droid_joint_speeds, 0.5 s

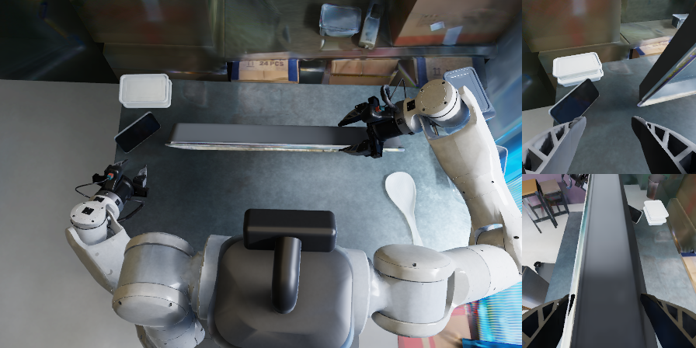R joints -64 -31 64 -101 18 22 79, 366 -160 352, -3 70 -71, 100 0 -4, 66. L joints 111 -89 -134 -104 15 17 -60, 327 385 188, 79 -20 -58, -24 -97 0, 48. Camera -45 41 1361, 30 0 -96, 3 -100 1

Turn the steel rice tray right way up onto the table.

[0.56, -0.19, -0.43, 0.50, 0.01, 0.03, 0.21, 0.68, 0.00, 0.00, 0.00, 0.00, 0.00, 0.00, 0.00, 0.42]
